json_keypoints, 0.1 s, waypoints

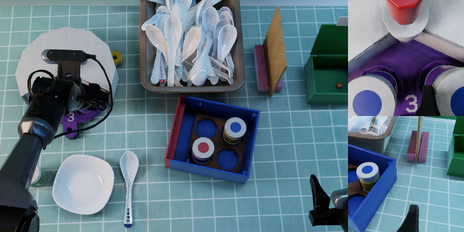R 226 -254 191, 87 16 -48, 18 -98 1, 70. L 433 236 92, 37 -2 -93, -5 -100 0, 47. Camera 53 40 1034, 33 0 -94, -1 -100 0
{"right": {"points": [122.3, -272.7, 248.5, 217.8, -209.7, 190.9, 234.4, -297.7, 191.8]}, "left": {"points": [388.8, 238.5, 203.6, 431.2, 202.8, 92.1, 434.7, 269.6, 92.1]}}

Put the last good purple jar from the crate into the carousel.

{"right": {"points": [122.4, -272.8, 247.5, 217.3, -208.7, 189.7, 234.9, -297.5, 191.0]}, "left": {"points": [387.5, 239.1, 185.3, 430.5, 226.3, 73.5, 431.5, 247.8, 73.5]}}
